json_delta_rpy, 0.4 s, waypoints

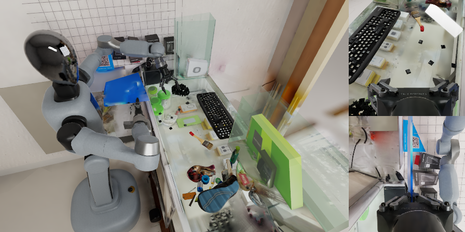R 312 166 150, 10 100 -1, 0 1 100, 4. L 560 206 122, 21 -58 -79, -95 -32 -1, 99. Camera 255 -861 983, 20 68 -70, 96 -28 0

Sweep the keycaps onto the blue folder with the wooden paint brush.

{"right": {"position": {"x": 15.3, "y": -131.7, "z": -1.5}, "rotation": {"roll": 0.3, "pitch": -0.1, "yaw": -1.3}, "grip": 0.00}, "left": {"position": {"x": 17.1, "y": -140.4, "z": -29.6}, "rotation": {"roll": -4.7, "pitch": -0.9, "yaw": 4.6}, "grip": 0.75}}
